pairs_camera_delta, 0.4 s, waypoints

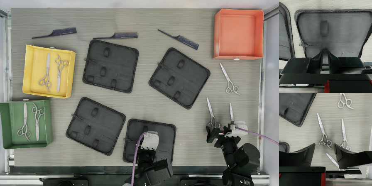R 337 152 809, -1 -72 70, 100 2 3, 68. L 18 245 831, 3 -42 90, 99 15 4, 18. Camera 844, 2 3 -100

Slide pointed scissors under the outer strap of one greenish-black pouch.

R: position x=+0 y=+0 z=+0 grip=+1 | L: position x=+25 y=-40 z=-8 rotation rx=+0.2 ry=+0.5 rz=+9.4 grip=-6
